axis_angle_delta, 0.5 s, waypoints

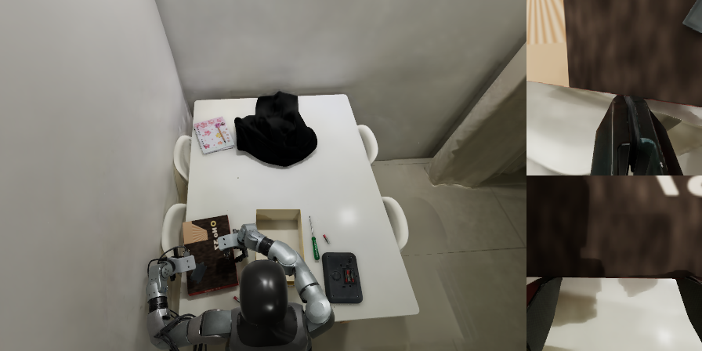R 290 113 31, -7 37 -93, 99 17 -1, 81. L 267 314 30, 52 -25 -82, -85 -14 -50, 0. Camera -94 23 1164, 54 -3 -84, -4 -100 1

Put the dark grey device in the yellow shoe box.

right position: 0.0 -1.8 5.3; rotation: -0.12 -0.39 -0.91 1.4; gripper: 7.5
left position: 2.3 -0.4 3.5; rotation: 0.17 0.63 -0.76 5.9; gripper: 4.1
